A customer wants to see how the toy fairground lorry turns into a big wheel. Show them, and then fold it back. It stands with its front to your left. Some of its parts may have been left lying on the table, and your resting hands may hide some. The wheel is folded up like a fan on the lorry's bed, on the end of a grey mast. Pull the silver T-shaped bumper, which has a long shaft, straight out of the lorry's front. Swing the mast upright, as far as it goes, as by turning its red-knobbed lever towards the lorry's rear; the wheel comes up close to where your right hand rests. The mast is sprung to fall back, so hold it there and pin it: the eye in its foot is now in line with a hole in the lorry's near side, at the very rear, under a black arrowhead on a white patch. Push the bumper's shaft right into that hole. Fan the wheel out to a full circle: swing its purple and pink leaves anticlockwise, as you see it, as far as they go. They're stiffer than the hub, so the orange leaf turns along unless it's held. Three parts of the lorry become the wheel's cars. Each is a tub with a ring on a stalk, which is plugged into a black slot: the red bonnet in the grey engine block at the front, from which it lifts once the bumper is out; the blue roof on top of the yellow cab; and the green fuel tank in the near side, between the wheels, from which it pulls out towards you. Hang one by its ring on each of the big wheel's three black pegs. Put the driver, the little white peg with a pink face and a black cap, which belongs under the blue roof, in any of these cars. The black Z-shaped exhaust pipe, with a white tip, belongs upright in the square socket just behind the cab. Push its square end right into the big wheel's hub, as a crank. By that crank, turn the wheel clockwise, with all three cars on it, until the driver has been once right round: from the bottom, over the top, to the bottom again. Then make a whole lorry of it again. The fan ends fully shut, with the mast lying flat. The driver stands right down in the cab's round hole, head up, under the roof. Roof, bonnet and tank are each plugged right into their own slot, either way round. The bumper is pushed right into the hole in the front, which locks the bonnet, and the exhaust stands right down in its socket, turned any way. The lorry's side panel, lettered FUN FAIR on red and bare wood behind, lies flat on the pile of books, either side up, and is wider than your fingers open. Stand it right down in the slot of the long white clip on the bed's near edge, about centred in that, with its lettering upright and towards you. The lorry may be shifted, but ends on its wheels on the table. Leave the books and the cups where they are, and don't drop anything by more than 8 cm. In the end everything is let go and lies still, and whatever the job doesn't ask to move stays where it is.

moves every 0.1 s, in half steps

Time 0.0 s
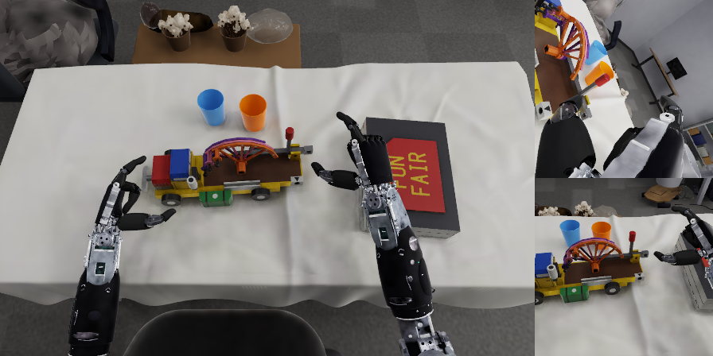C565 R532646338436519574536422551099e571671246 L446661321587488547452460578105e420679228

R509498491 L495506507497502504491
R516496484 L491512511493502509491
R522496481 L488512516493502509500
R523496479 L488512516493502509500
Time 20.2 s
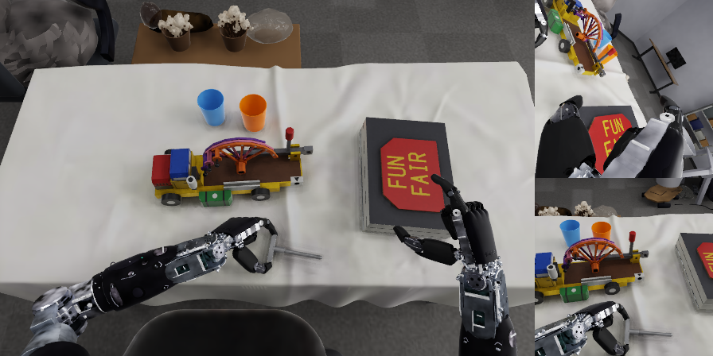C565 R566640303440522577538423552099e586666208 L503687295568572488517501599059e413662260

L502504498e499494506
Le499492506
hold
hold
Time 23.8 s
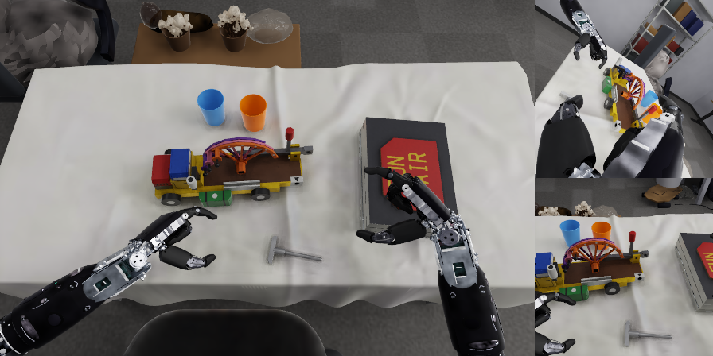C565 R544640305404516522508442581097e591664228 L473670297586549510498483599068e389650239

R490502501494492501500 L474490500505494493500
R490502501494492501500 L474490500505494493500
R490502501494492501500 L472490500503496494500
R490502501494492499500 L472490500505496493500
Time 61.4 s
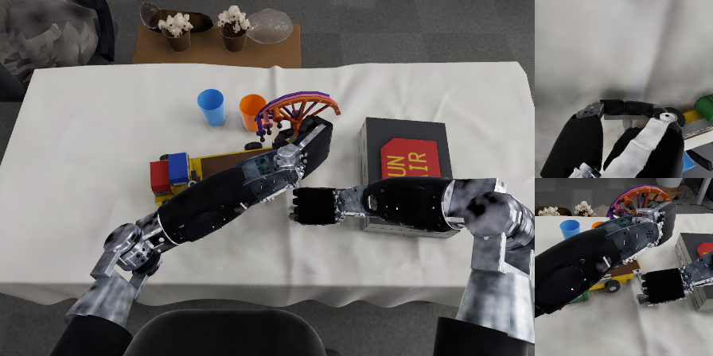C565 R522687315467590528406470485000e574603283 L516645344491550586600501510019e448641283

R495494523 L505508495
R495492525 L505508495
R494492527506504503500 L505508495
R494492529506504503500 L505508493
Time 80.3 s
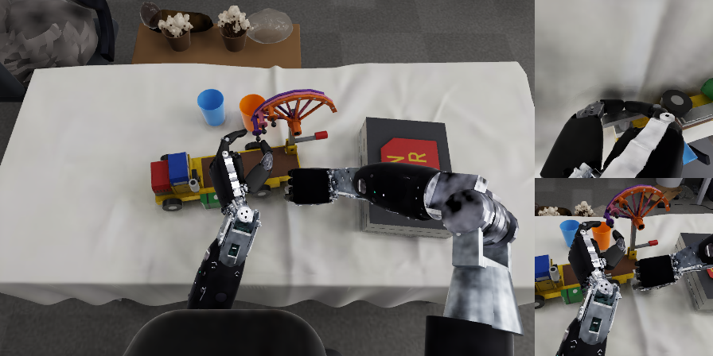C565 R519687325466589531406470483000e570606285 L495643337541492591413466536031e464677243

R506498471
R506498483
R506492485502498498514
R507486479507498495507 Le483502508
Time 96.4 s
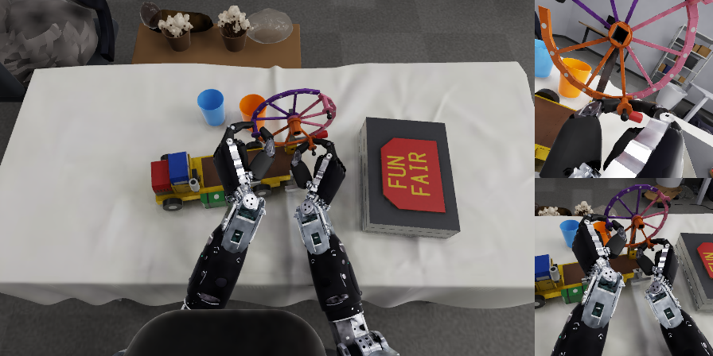C565 R524663347483500598589458516009e544676245 L496640343539491592412466534013e463674250

R492506499497500508495e496500501 Le504500499
R492506499497500506495
R494506501e506500503 Le502500500
R492506499497500506495
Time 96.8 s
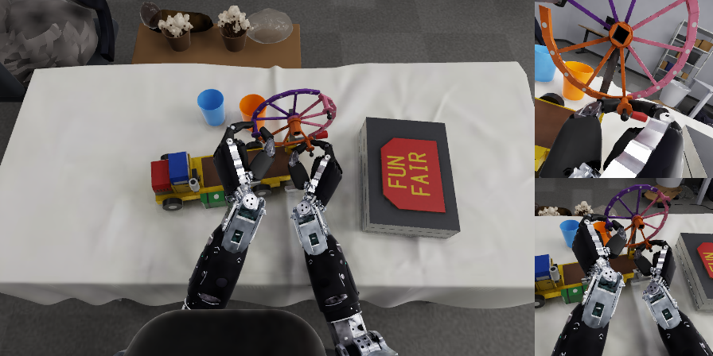C565 R523663347483500599591463516009e544676245 L496640343539491592413465534013e463674250

R494506499e500500500 Le502500500
R494506501
R496504501e502500502 Le500500500
R494506499499498504495
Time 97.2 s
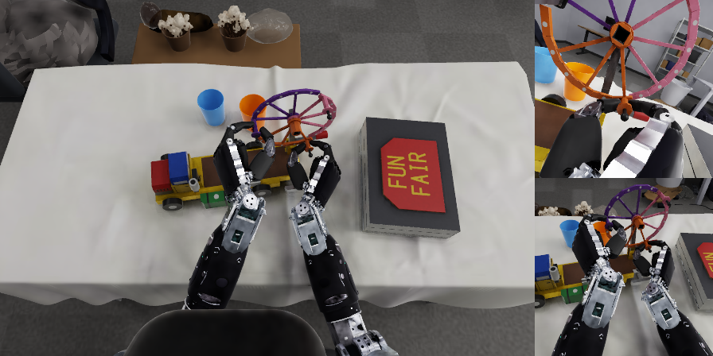C565 R523664347483500599592465516009e544675245 L496640343539491592412466534013e463674250

R494506501e504500501 Le500500500
R492506499497500506495
R494504499e498500500 Le500500500
R492504499497500506495
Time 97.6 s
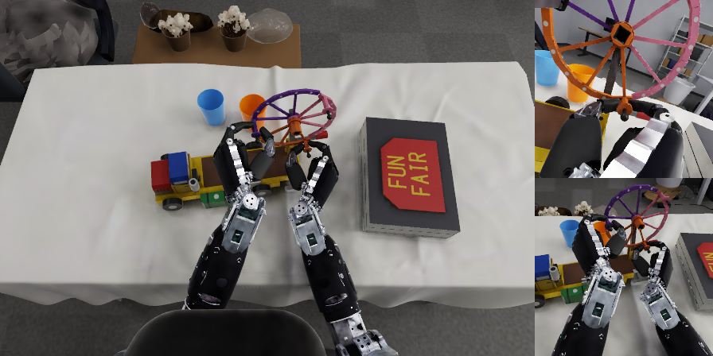C565 R522664347483500598593468516009e544675245 L496640343539491592412466534013e463674250

R494504501e503500504 Le500500500
R492504499499500506495
R490506499497498508495
R490506499497498506495e498500502 Le500500500
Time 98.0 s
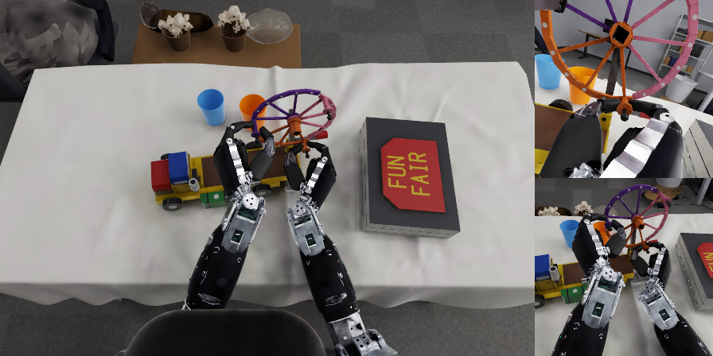C565 R521664346483500599595473516009e544675246 L496640343539491592412465534013e463674250

R490506499497500508495
R490506499e504498503 Le500500500
R488506500497498506495
R490506499 L500504500
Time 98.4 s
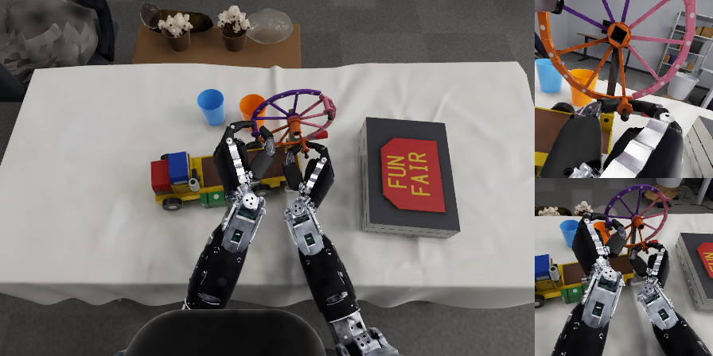C565 R521664346484499599596477516009e544675246 L496640343539491592412465534013e463674250

R490506499 L500504500
R490506499 L500506500
R490506499 L500506500
R490506499 L500504500
R490506499 L500504500
R490506499 L500506500
R490506499 L500506500
R490506499 L500504500
R490506499 L500504500
R490506499 L500506500
R490506499 L500506500
R490506499 L500504500
R490506499 L500504500
R490506499496498501523 L500506500498500500520
R490506499496498501523 L500506500498500500520
R490506499498498500514 L500506500498500500511
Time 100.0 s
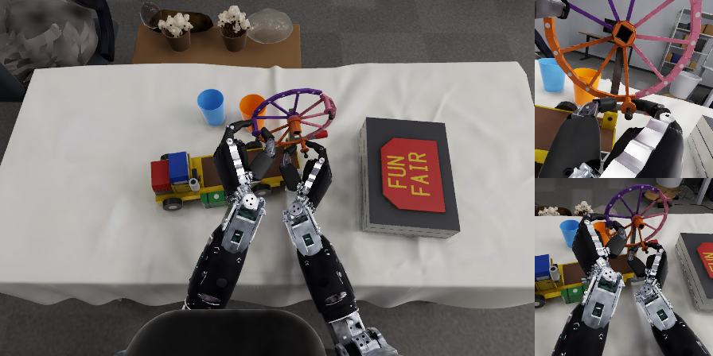C565 R520665346483500599596478517020e544675246 L497641343539492592413466534020e463674250

R498502500500500500505 L500498500500498500505
hold
hold
hold
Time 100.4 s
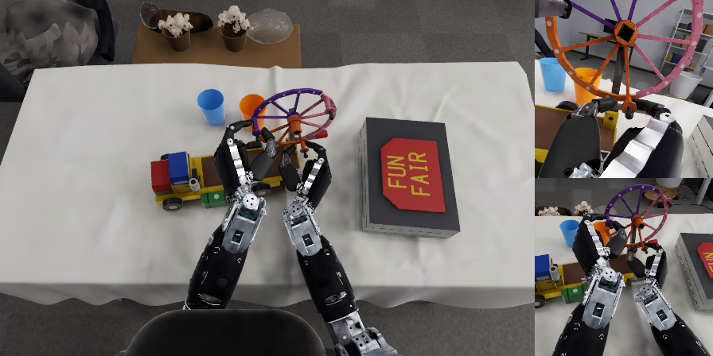C565 R520665346483501598596478517021e544675246 L497641343539492592412466534021e463674249

R503500490 L495500491
R505500477 L491502479
R506500471 L488504473
R505500475 L487502480
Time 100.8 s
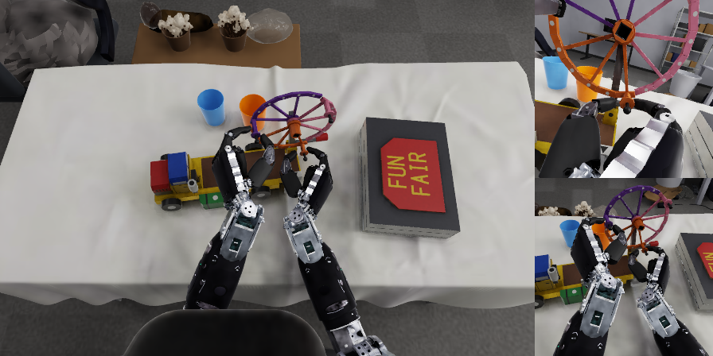C565 R520665342483501599596478517021e544677242 L496641339539492592413466534022e462676247

R507496477500496498506 L483498482498502500510
R508494473501494494506 L481492482496504501510
R512494472501496492505e489508461 L479490483494504501507
R512494472501496492500e481508460 L478490483494504501500
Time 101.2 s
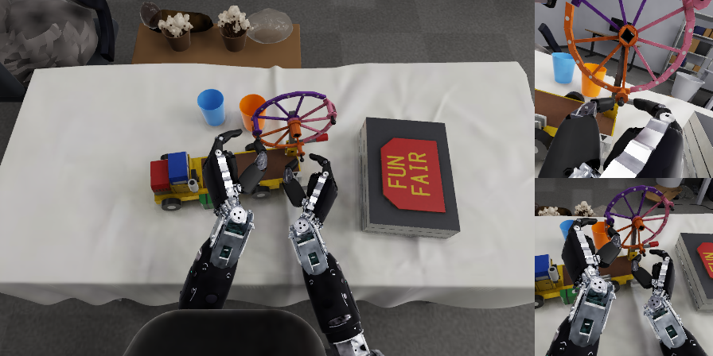C565 R521664337479502598594473521024e545678236 L492639335542495591414467538028e459678244

R514494472501498496500 L479490483496504501500
R513496480 L486494488
R512494484499496494508 L485498490496504501515
R514490482501494492508 L476498489492506501515
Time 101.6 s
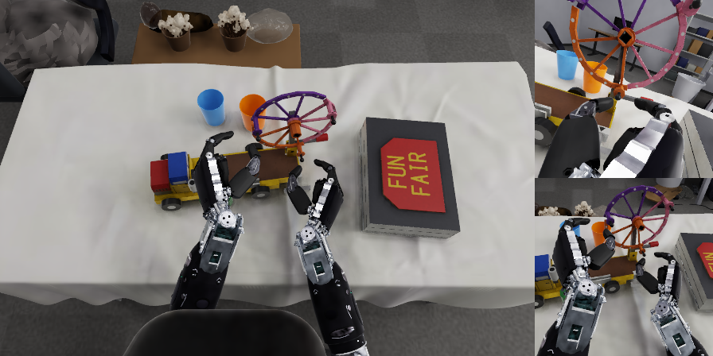C565 R523663333476503597592470523028e546679231 L488638333545498589415468542036e456679243

R519488479503494492505e513504476 L470498488492506501508e492506485
R519490477501494492500e513502476 L472498486494506501500e496506484
R521488479501494492500 L472498488494506499500
R517488479501494490500 L470498488494506501500
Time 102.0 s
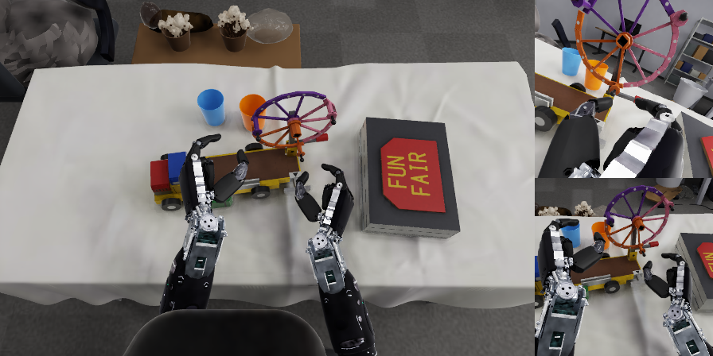C565 R527661329472504596589464528029e550679227 L483637330549503587418469548039e454680241

R517488479503494490500 L470498488494506501500
R512492484501496494500 L479500493494504501500e503502490
R514492486501496494508 L479502495494504501517e509502489
R516488484503494492508 L475504493494506499517
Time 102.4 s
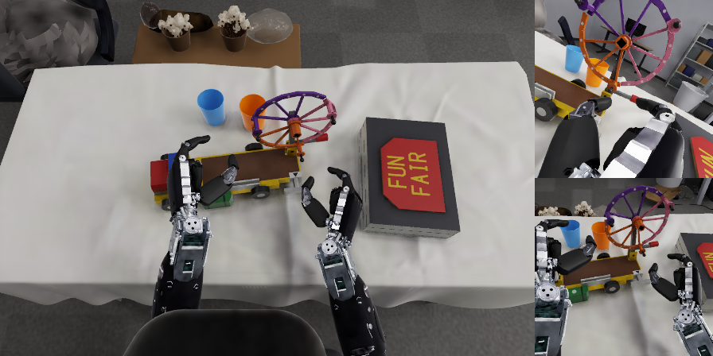C565 R529659326468506595586460531033e554679225 L479638328553507584420471553048e452681240

R522486483503494490506 L469506492496506499510
R520486483503494492500 L469506492496506499505
R520486483501494492500 L471506494494506501500
R520486483501492490500 L471506494494506501500e499502490
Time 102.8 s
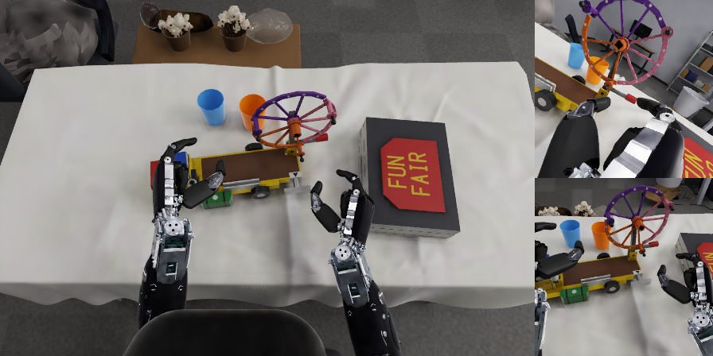C565 R533657322464507593582454535034e560679222 L473639327558510581423473558052e447682238

R520486483503494490500 L471506492494506501500e504502487
R516490488503496494500 L477506495
R516490488501496494507 L477508497496504501516
R520486487501494492507 L475510495496506499516
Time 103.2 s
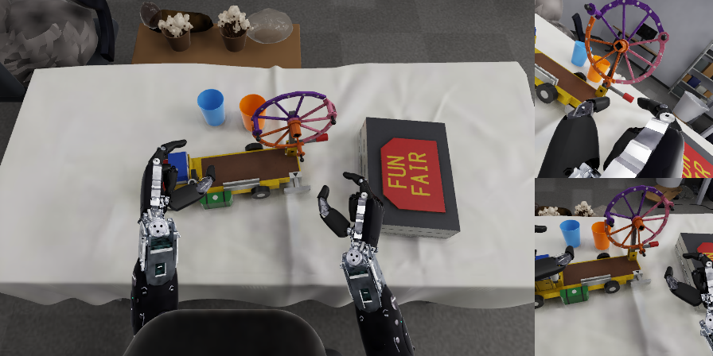C565 R536655320461509591578450538037e565678220 L468640326561513578426476562061e447682237

R524486487503494492505 L471510496496506501509e499502492
R524486487503494492500 L471512496494506501500e501502494
R524486485503494492500 L471510496494506499500
R524484485503494492500 L471510496496506499500
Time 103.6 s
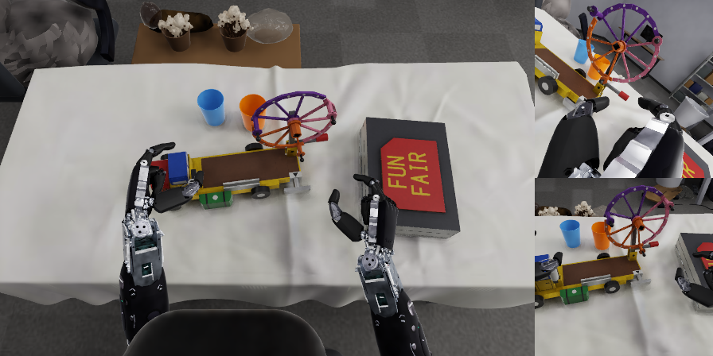C565 R540652317457510590573445541038e570676218 L463643325565516574429479567064e445682236

R522484485501494490500 L471510496496506501500
R517488490501496492500 L479508497
R519488491503496494508 L478510499496504501516e504500497
R521486489503494492508 L476514499496508499516e504500497
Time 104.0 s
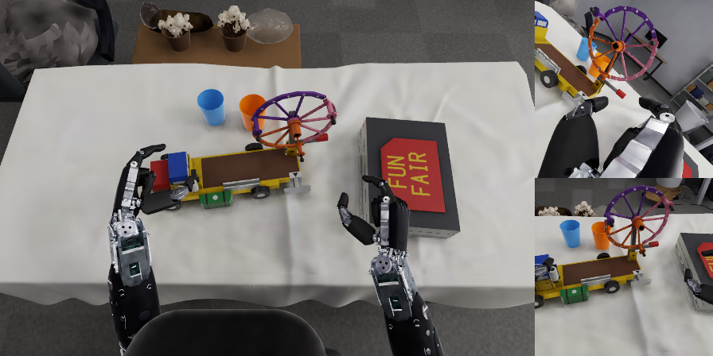C565 R544650315454512588568441544041e575674217 L458645324568518571432480571073e443682235

R524486487503494492505 L474514500496506499509
R524484487503494492500 L474516500496506501500
R524486487503494490500 L474516500496506501500
R522484487503492490500 L474516500494506501500
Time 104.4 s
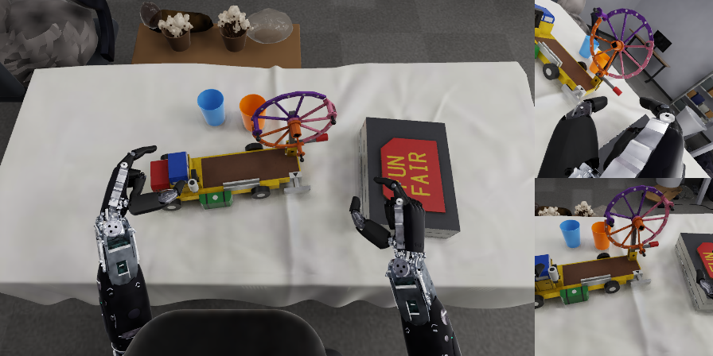C565 R548648312450514586562437546042e580671215 L453648324572520567436483575076e440682235

R522486487503494492500 L474516500494506501500
R517488490503496494500 L480512499
R519490489501496494500 L482514500498504500510
R523486489503494492500 L480518501496508499510
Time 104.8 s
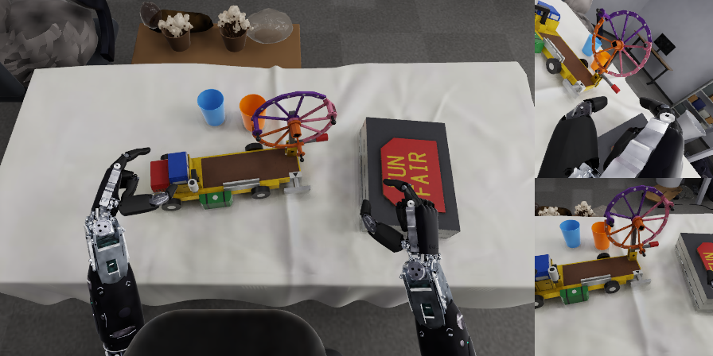C565 R552646310448516584557434548042e584669213 L449651324575521563439485578081e437682234

R525486489503494490500 L476520501494508499507
R522486487503494490500 L476520501496506501500
R522486487503492492500 L476520503496506501500
R525488489503492492500 L476520503496506501500e463494495
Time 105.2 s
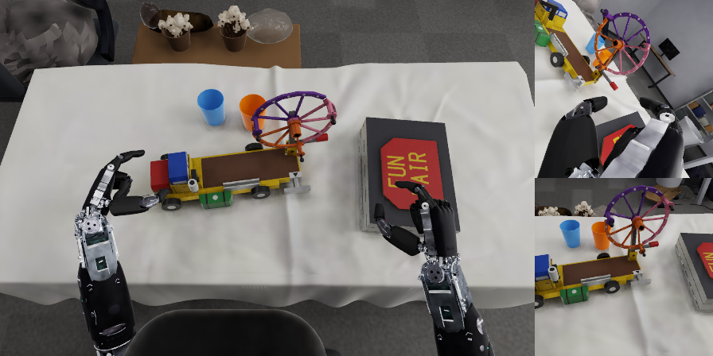C565 R556643308444518581551430550042e588666211 L445654325578523558443488581083e434682234

R525488489503494490500 L476520501496506501500e459494495
R519490489501496492500 L482518500496506501500
R515492492503496494500 L486518502496506501500
R515492492503494494500 L485522506498506500500
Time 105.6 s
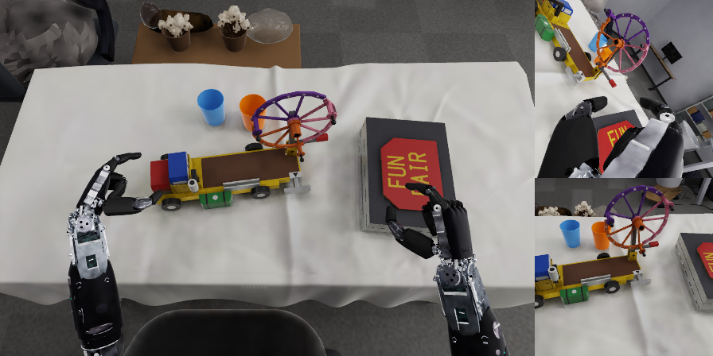C565 R560642306442519579545427551042e591663209 L441659325581524554447489584083e428681234

R519492491501496494500 L483524506498506498500
R519494491501496494500 L485522506496506499500e467490498
R517494490503496494500 L487520506496506501500e462488499
R515494492503496494500 L486520504496506503500
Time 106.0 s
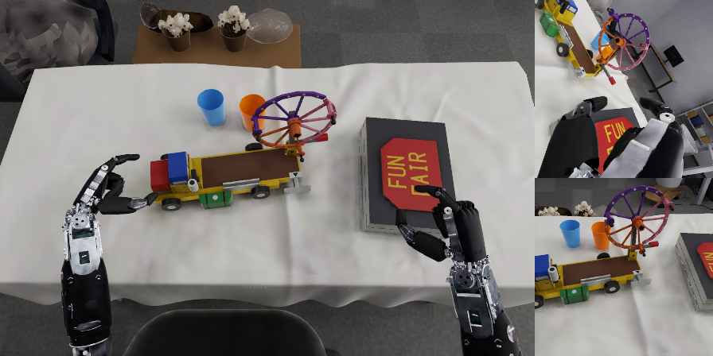C565 R563641305440521578541425551042e593661208 L438663326583525549451492587083e423679234

R513496494501496494500 L488518504498506500500
R513496494501496494500 L488516504
R511496494 L490514503498504500500
R508496497 L494506503e478492499
